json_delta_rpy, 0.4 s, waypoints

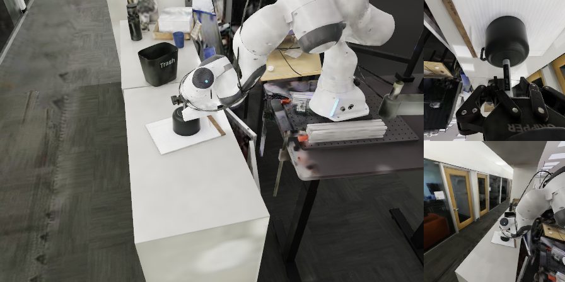R 557 -139 154, 19 -67 -72, 96 27 0, 55. Camera 560 1007 957, -7 -74 -67, -99 10 0

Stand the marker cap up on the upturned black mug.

{"arm": {"position": {"x": -13.7, "y": 47.0, "z": 50.8}, "rotation": {"roll": -0.2, "pitch": 0.1, "yaw": -0.1}}}
